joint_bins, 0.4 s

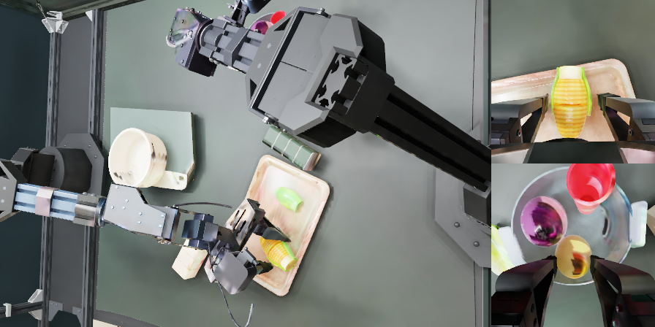R joints -27 20 4 -6 64 96, 210 -71 48, 1 1 -100, -49 -87 -1, 33. L joints -9 34 -5 -17 37 38, -124 -97 23, -26 -38 -89, -83 56 1, 54. Camera 0 -500 746, 4 55 -84, 4 -84 -55

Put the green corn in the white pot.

128 128 128 128 128 128 130 128 129 127 128 128 128 227
